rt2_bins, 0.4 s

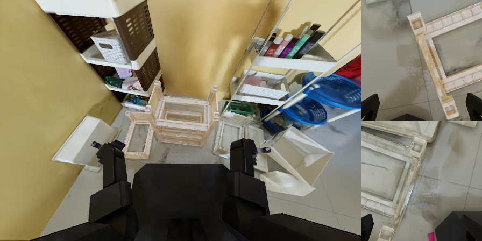R 350 -370 291, -1 -38 -93, -100 2 0, 89. L 353 428 292, 14 32 -94, 92 -39 0, 89. Base. Camera 217 24 937, 50 0 -87, 1 -100 0

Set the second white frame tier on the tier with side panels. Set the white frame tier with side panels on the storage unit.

0 128 128 128 128 128 128 28 128 128 128 128 128 128 28 143 126 129
